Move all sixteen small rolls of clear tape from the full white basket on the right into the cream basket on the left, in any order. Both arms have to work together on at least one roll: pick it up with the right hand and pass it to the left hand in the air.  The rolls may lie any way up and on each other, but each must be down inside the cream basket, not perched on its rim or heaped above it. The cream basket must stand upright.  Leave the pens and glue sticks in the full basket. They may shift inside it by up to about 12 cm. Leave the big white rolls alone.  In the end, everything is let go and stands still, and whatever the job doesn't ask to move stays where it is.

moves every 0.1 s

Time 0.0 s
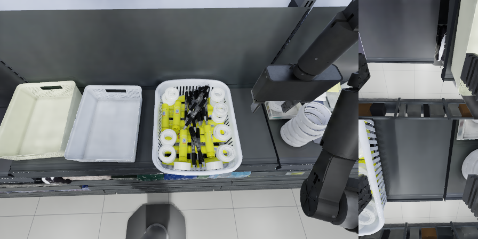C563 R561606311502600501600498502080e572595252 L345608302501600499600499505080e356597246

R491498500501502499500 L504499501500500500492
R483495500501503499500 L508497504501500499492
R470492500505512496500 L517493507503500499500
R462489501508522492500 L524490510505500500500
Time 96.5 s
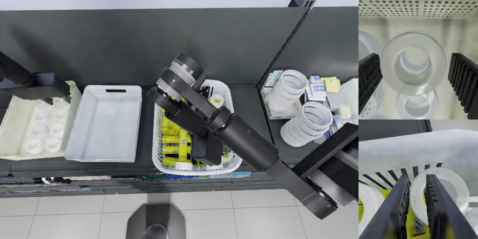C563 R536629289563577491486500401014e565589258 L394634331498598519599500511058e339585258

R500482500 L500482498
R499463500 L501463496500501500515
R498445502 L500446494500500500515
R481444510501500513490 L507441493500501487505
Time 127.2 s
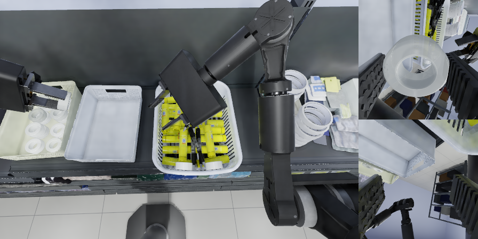C563 R485598298433569474554522419057e554598251 L427594307585553504552415507048e328598240

R544506490513473496500 L463501501501500529500e486468533
R544507489513473496500 L465503501501500529500
R544507489513473497500e530489506 L465505502501499529500
R544509488513473497500e530490503 L467511501500500529500
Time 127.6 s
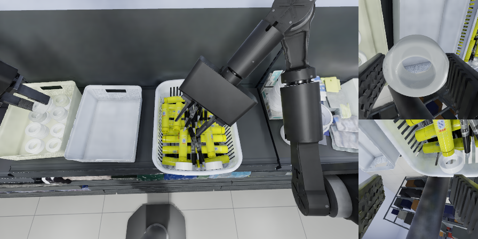C563 R506601293450578463585534459057e570592255 L410598306550586504586450509048e324583254

R542510487513473497500 L469515501500500529500
R544513485513473496500 L474520501500499529500
R545516484512473496500 L478525500500499529500
R537523482508482497500 L486530500499500522500
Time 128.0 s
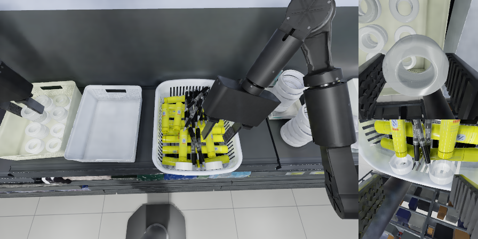C563 R523607288468587463594535501057e583590254 L399608306511599502599489511048e327575262

R529528481504492498500 L492533500499501516500e523511499
R516524485501497499500 L495526499500500508500e518518492
R505517490 L503518497499500501490
R500508495 L501509499
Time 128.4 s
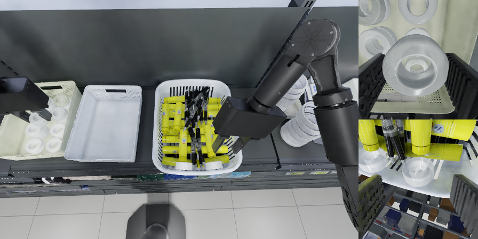C563 R529615283471588463594534506057e591592247 L397617306500600501599500511048e332579262

R500503498 L500502499500500500504
hold
hold
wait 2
R498504499 L499504500
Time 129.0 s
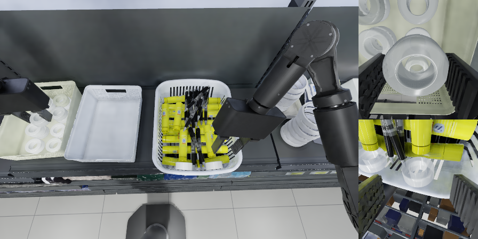C563 R529615283471588463594534507057e591592247 L397617306500600501599500511048e332579261

R497508497 L499507500
R496513495 L500512500
R495516494 L500516500e508516489
R494517493 L499518499e510519487
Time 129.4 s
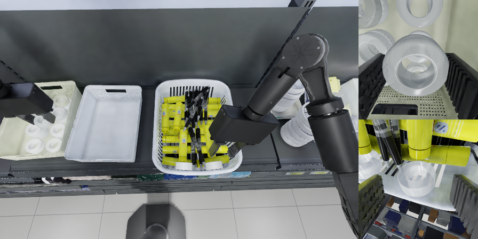C563 R527621281471588463594534506057e591594244 L397622306499600502599500511048e333582259

R494517492 L502519497
R494517492 L501518498
R494516493 L500517499
R495514494 L499515499e507512490
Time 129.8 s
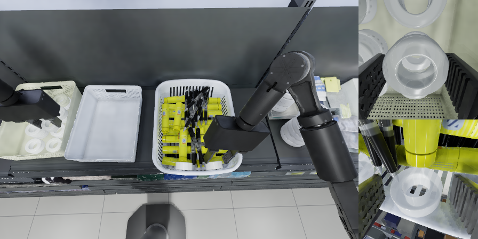C563 R525628279471588463594534507057e590597241 L397629306500600502599500511048e334587256

R496511494 L499513499e508513490
R498508496 L502509498
R499505498 L501505499
R499502499500500500483 L500502500500500500514
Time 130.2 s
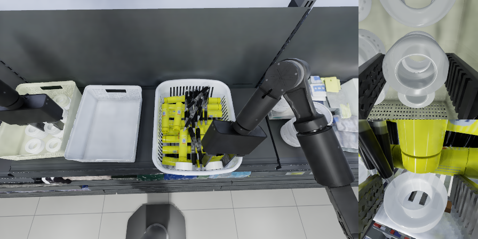C563 R524630277471588463594534507053e590598239 L397632306500600501599500511051e336590253

R499501499500500500483 L500501500500500500510
R500500500500500500492 Le505504497
R500500500500500500492 Le506504497
R500500500500500500492 L502500499
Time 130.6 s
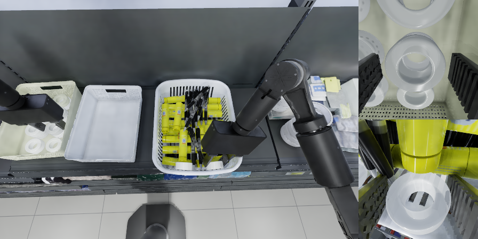C563 R524630277471588463594534507049e590598239 L397633306500600502599500511058e337590252

hold
hold
R500491501 L499492500
R500482502 L500483500
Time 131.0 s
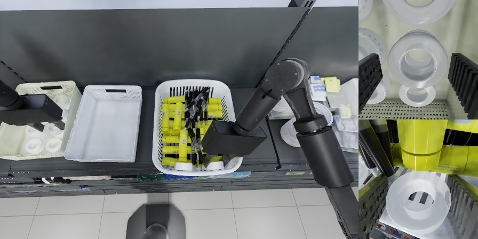C563 R524629277471588463594534507049e590597240 L397631305499600501599500511058e337590253

R498462506500501500490 L501464500500500500515
R497446509500503500490 L501447501500500499515
R484444517499515500490 L509445503502501486505
R473449521497527500490 L515449504502501474500e499508491
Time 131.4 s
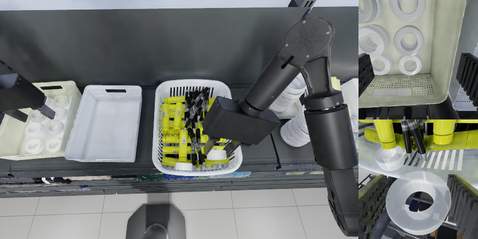C563 R520609281466588465594532489048e583594248 L399611306513599502599487510073e338587256

R462461522496531500490 L516461503501500469500e499518481
R457471523496532500490 L521471501501500467500
R453480522496532501490 L523478501501500467500
R452486522496532501490 L525481501501500467500
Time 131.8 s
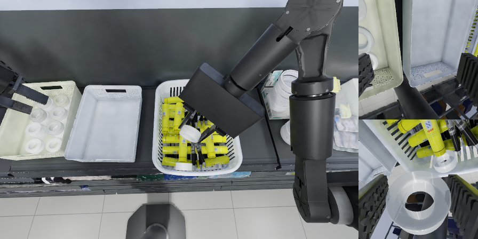C563 R502598290454586480577528443048e567595253 L409598307558582504581442507073e339595247

R451491521495532500490 L528486500500500468500
R450494521495532500490 L531490500500500468500e527527465
R450494521495532500490 L532494501500501467500e533526464
R450495519495532500490 L534496500499501467500
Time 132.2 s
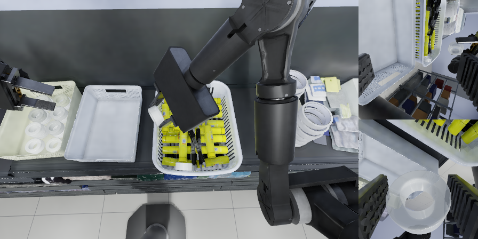C563 R485596299450586496545522414048e551597252 L420593308586550505550414502073e347604235

R448495519495531500490 L534499501499500468500
R448495519495531500490 L534500501499500468500
R450494518496523501490 L537501500499500475500
R452494517498514501490 L540501501499500481500e519503490
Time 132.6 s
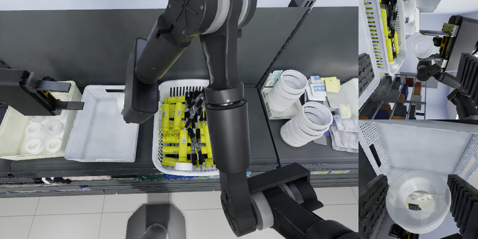C563 R465596307452587512504515401048e531595249 L434592309599509505509400500073e361610225

R466496512499506500490 L531500500499501490500e503501498
R478496506e498489511 L519505499
R490497503e506494509 L508502500
R500500502 L502501499e496500500
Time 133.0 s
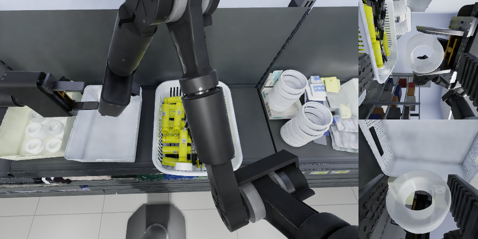C563 R454594310452587514498515401048e526591252 L443592309600500504500400501073e362610225

Le495501500
hold
hold
hold
L505499499
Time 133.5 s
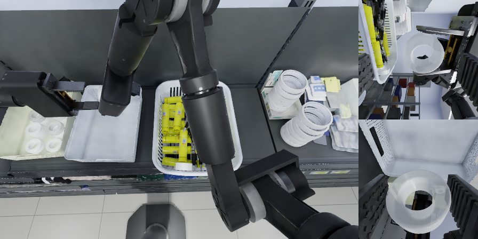C563 R454594310452587514498515401048e526591252 L443592309600500504500400501073e361610225

L509497499
L514496498e493500502
L517495497e491500503
L516499497
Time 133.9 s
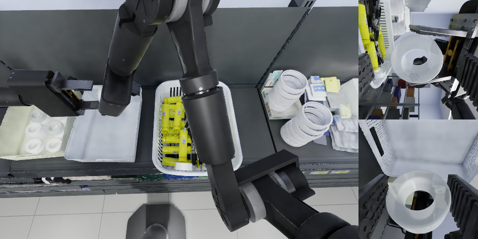C563 R454594310452587514498515401048e526591252 L449590309600500504500400501073e360610226

L516499498
L511498499500500500490e493499504
L507499499500500500490e487499505
L502502499500500501473
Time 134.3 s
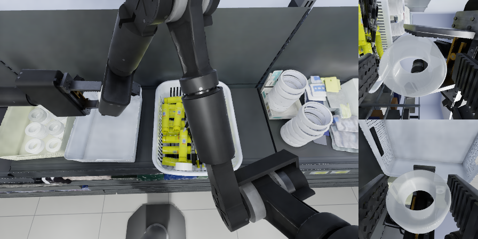C563 R454594310452587514498515401048e526591252 L453590309600500504500400501058e359610227

L501501500500500500476
L500500500500500500490
L500500500500500500493e492499503
L500500500500500500493e492499503
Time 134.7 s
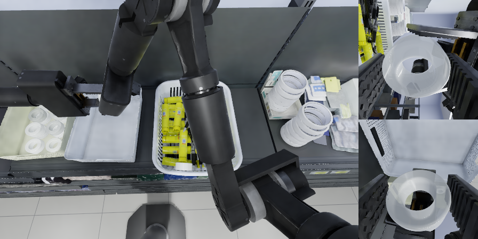C563 R454593310452587514498515401048e526591253 L454590309600500505500400501048e357609227

L500501499500500500493
hold
hold
R500499500500500500514
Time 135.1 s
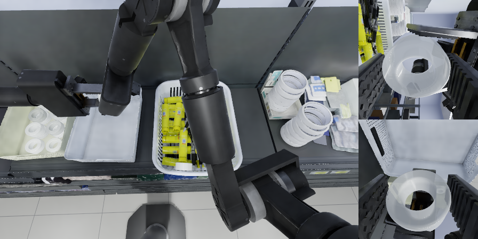C563 R454593310452587514498515401052e527591253 L454590309600500505500400501048e356609227

R500500500500500500512 L499500500
R508501498500500500505 L492500499
R516501495e521504503 L485501499e481500501
R525504487500490495500e530499510 L467503496499501508490e464498503
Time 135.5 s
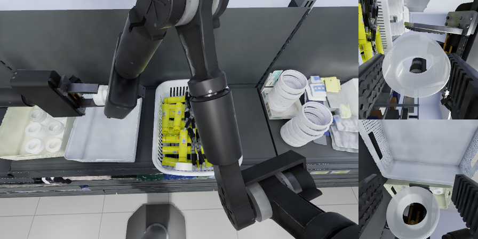C563 R458595308453587511502514401060e531591253 L449590308600501504501400502048e351609228

R533508480500481489500 L451506493499501516490
R529507480500477487500 L449504492499501524490
R524506481499474486500 L452505491498501529490
R522505481499473486500 L453503491499501530490
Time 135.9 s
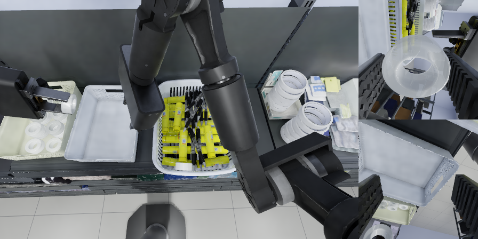C563 R470598299469595497539510409060e539587260 L430592303593536501536407508048e332603233

R521504481500472486500 L453503491499502530490
R520505480500472485500 L453502492499502530490e469467532
R520505480499473485500 L453502493499502530490e476465532
R519506480499473485500 L455503492499502530490
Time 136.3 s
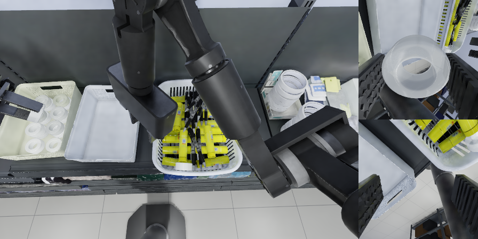C563 R478600290493599488574497433060e543580266 L411595298568573496573432511048e319590245

R519507481500473486500 L455505492498501530490
R519509481500472486500 L456510492498502530490
R520510481499472485500 L457514493498502530490
R520512482499473485500e501495503 L461521493498502530490
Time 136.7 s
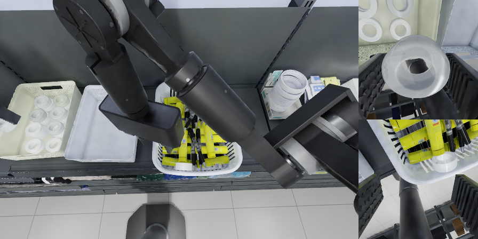C563 R488604282519598490593479469060e545576269 L393601294530595490595471512048e314577255

R520514483500473486500e502497502 L465527493497502530490
R519522484500480490500 L476533494498501521490
R521528486500487493500 L486536496499501513490
R516523491500494496500 L492529496498501507490e507515492
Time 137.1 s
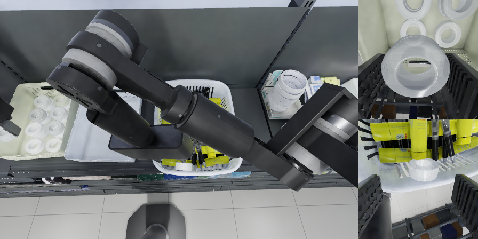C563 R495613276533594497594467493060e549577269 L383614292502599487599499511048e316575258

R510517495 L497519498e507516491
R504508498 L501509498
R502502500 L501503498
hold
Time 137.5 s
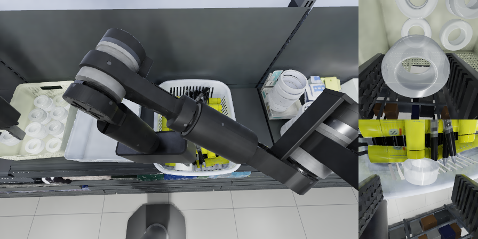C563 R497616275534594498594466494060e551579267 L383617291501599486599501511048e318578256

hold
R502504500 L500504500
R505508500 L500507500
R507512500500498500500 L500512499
R509515500500497500500 L500516499
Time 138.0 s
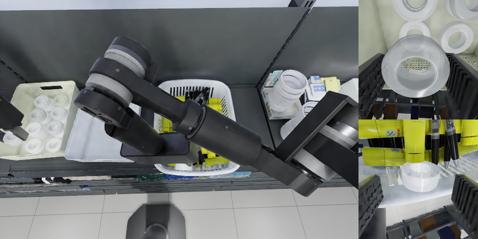C563 R499620276534594499594466495060e554580267 L383620292502599486599500511048e318580255

R509516500 L499518499e504514489
R508516500499499500500 L499518499e505516489
R507516499 L502518498
R507516499 L501517498
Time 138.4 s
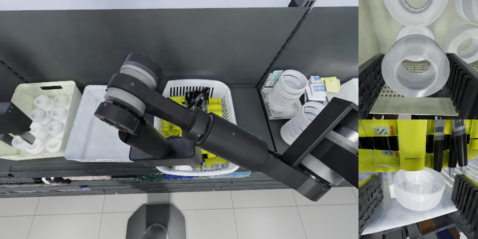C563 R501626276533594499594467497060e558582265 L383628291501599486599500511048e319584251

R506514499 L500515499
R505512499 L500512499
R504508500 L500508499e504509493
R503505500 L500505499e505509493
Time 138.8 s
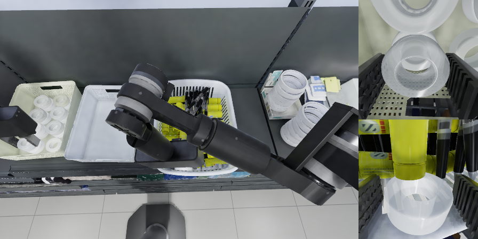C563 R503630276533594499594467497060e560583264 L383632291501599486599501511048e320587250

R501502500500500500480 L502503498500500499514
R500501500500500500480 L500502499500500500509
R500500500500500500491
R500500500500500500492
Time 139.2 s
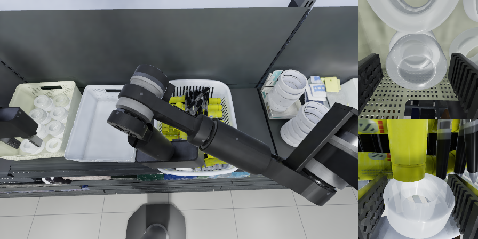C563 R503631276533594499594467497048e561583264 L383633291501599486599501511057e320588249

R500500500500500500492
hold
R500492501 L500491500
R500484502 L500482500
R500466505 L501462501501500499515
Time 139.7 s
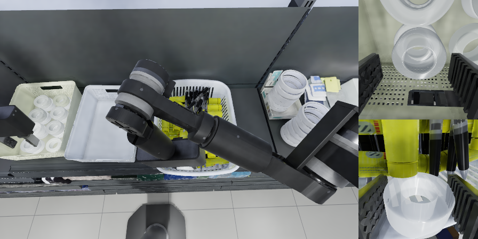C563 R505626276534594498594466497048e560582265 L382628290500599485599501511062e320587250

R499450508501501500490 L502446502501500499515
R490448514502514502490 L511440506502499487506
R483452517502525505490 L519442508504499475500e499501497
R476462519501529506490 L525454509504498469500e500514486
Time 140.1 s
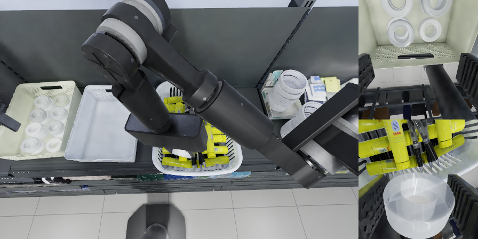C563 R500607281529595491591469473048e553576270 L388604293524596490597477511072e321584252

R472472520501530506490 L533466509504498467500
R467479521500530506490 L537477510503498467500
R466483522500530506490 L539484510503498467500
R464488522500530506490 L542491510503498467500
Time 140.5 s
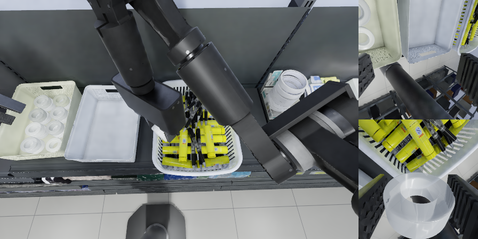C563 R487599290515597482572476435048e540574271 L404594298568574497574433508072e324594242

R464491521500530506490 L544496510502498466500
R463493521500530506490 L545499509502498466500
R463495522501530506490 L545500509502498467500
R463495522501530506490 L546501510501498467500
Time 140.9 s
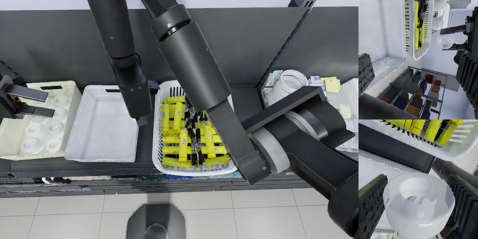C563 R472596300498598480536482408048e529571269 L422592303595533502533405502072e338607229

R463496521500530506490 L546501511501498466500e558519472
R462496521499522505490 L546500510500499475500e552510485
R462496521500515503490 L547499511499499484500
R473496515500508501490 L534498508500500492500
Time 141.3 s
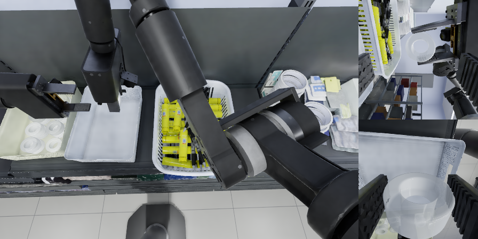C563 R457596308487598482508483402048e519568268 L439593308600502504501400501072e356611224

R483496508 L522499504
R492498504e501490506 L510499502e496498505
R498498501e505495505 L503499500e492499503
R502499502
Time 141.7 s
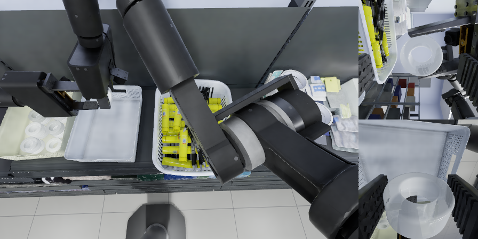C563 R453595309486597482508483402048e517564270 L443592309600500504500400501072e358610225

hold
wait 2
L505499500
L509499500
L513498500
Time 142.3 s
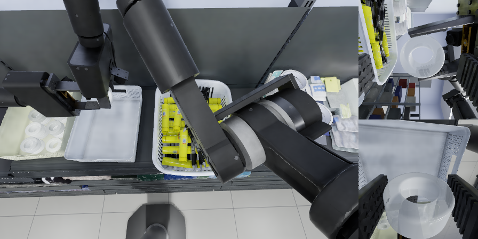C563 R453594309487597482508483402048e517564270 L445592309600500504500400501072e358610225

L517497499e496499504
L517497498e493499505
L514500497
L510499498500500500490
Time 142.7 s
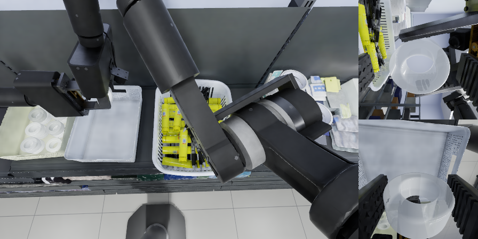C563 R453594309487597482508483402048e517564270 L452591309600500504500400500070e357610227

L506499499500500500490
L503499500500500500473e489498505
L502499500500500500476e486498506
L499503499500500501490
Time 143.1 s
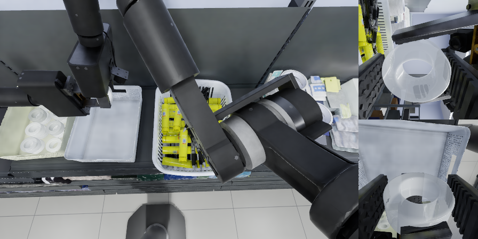C563 R453594309487597482508483402048e517564270 L453591309600500505499400500049e355609228

L500501500500500500492
L500500500500500500492
L500500500500500500493
R500500500500500500514
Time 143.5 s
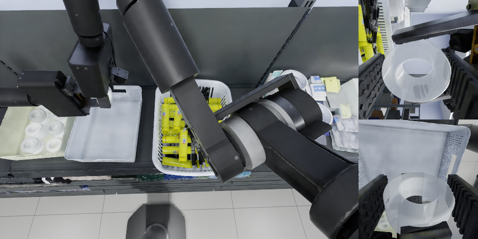C563 R453594309486597482508483402051e517564270 L453591309600500505500400500049e355609228

R500500500500500500512
R506500499500500500505 L491500499
R511500499 L482500498e482500499
R524501499501499499500e524507505 L467503494499500511490e462497503
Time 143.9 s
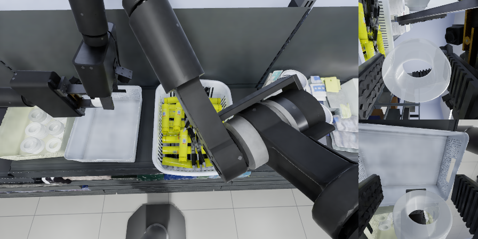C563 R455594310487598482508483402060e518564270 L450590308600499504499400500049e352609227

R534501497501499498500e532510505 L455506491498500523490
R543501498503498495500 L454505489500500529490
R544500497505497494500 L457505489500500532490
R544501496505497493500 L458503489500501534490
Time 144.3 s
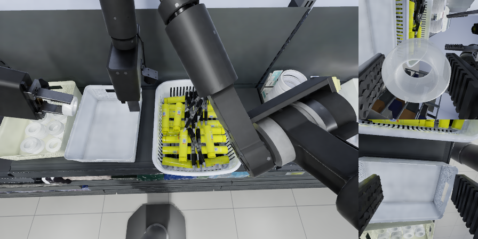C563 R473594308494599487510488401060e532569272 L431594303590544503544410507048e330601235

R544501496505497493500 L458502490500501534490
R544500496505497493500 L459503491501500533490e481465537
R544500496505497493500 L460504490501501533490e462441545
R544500496505497493500 L462508490500501533490
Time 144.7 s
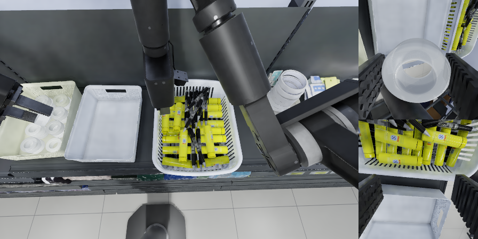C563 R491593307504600494514494401060e545572273 L415596297559581500580442510048e317583251

R544500495505497493500 L453516494501500536490e484443538
R544500495505496493500 L464521493500500534490
R544500496505496493500e530506495 L474525493498501532490
R539500496504498494500e527505495 L483531495498501526490e538509510
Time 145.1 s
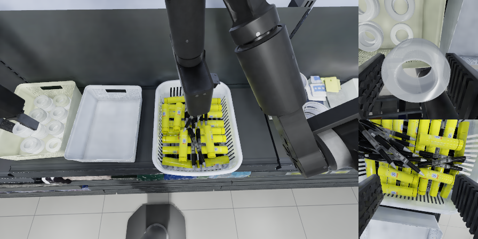C563 R508593305514599502520499402060e557573272 L400607294513599498599488512048e317568263

R532501496502500497500 L490535497500501520490e538527497
R522500498 L501530493499501509490
R514501498 L503520495
R506500499 L500509498e508517490
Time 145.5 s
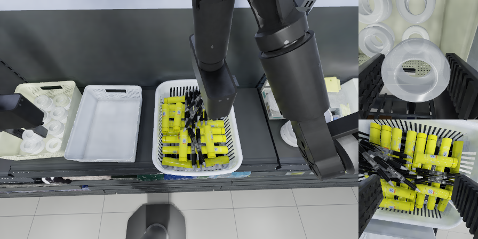C563 R516593305516599503519500402060e564574271 L398617293500600497599501511048e326575262

R502500500 L499503499e508514492
L503501498
hold
hold
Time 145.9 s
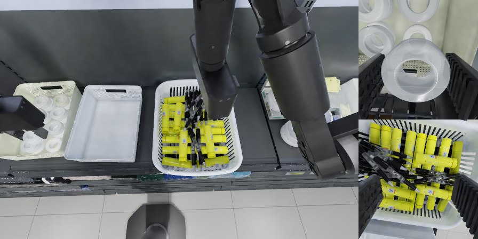C563 R517593305516599503519500402060e564574271 L398617292500600497599501511048e328578260

hold
hold
L500507501
L500515501
L500524500e509525482
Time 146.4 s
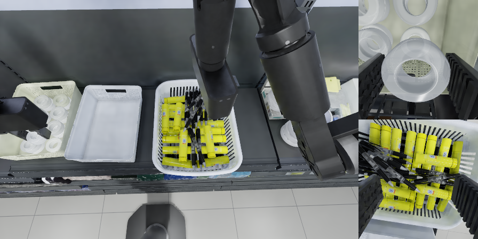C563 R517593305515599503519500402060e564574271 L398621293500600498599500511048e328580259

L499531500e512531477
L503530496
L501525497
L500516499e509516486
